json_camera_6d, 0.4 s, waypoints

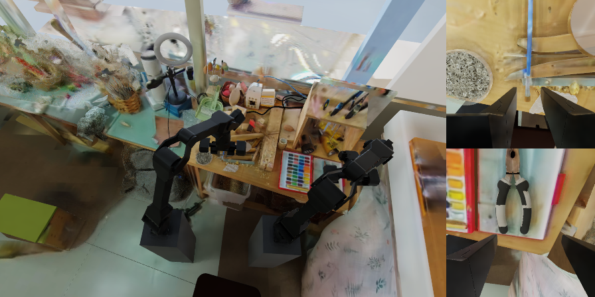R 458 132 930, -1 50 87, 100 8 -3, 69. L -1 29 1039, 0 51 86, 100 8 -5, 25. Camera 1039, 0 -51 -86
{"right": {"position": [0.458, 0.132, 0.930], "rotation": [0.085, -0.861, 0.501, 0.996, 0.081, -0.031], "gripper": 0.069}, "left": {"position": [-0.001, 0.029, 1.039], "rotation": [0.097, -0.858, 0.505, 0.995, 0.084, -0.048], "gripper": 0.025}}

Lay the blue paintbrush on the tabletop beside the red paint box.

{"right": {"position": [0.458, 0.132, 0.930], "rotation": [0.086, -0.861, 0.501, 0.996, 0.081, -0.032], "gripper": 0.069}, "left": {"position": [-0.001, 0.038, 1.055], "rotation": [0.097, -0.857, 0.507, 0.995, 0.085, -0.047], "gripper": 0.024}}
